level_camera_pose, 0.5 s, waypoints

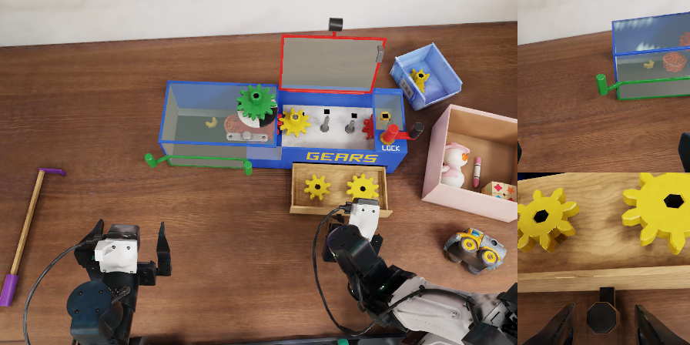R 156 855 229, -9 67 74, 98 19 -5, 38. L -227 715 185, -2 29 96, 99 13 -2, 99. Camera 885, -1 93 37, 100 1 0
R539714307491567574598519495038 L443679296498529596599513498099

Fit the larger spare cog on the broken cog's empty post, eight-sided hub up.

R539714308491567574598519495038
